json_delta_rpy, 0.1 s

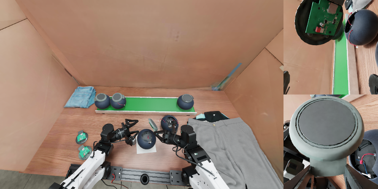R 193 -56 210, 37 86 -35, 24 -45 -86, 38. L 234 67 197, 50 -85 -14, -35 -6 -93, 93. Camera -46 13 850, 64 5 -76, 6 -100 -1

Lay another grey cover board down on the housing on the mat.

{"right": {"position": {"x": -2.5, "y": 2.2, "z": -5.9}, "rotation": {"roll": -3.7, "pitch": -2.1, "yaw": 0.6}, "grip": 0.25}, "left": {"position": {"x": -1.7, "y": 8.1, "z": -10.1}, "rotation": {"roll": 0.5, "pitch": 4.5, "yaw": 0.5}, "grip": 1.00}}
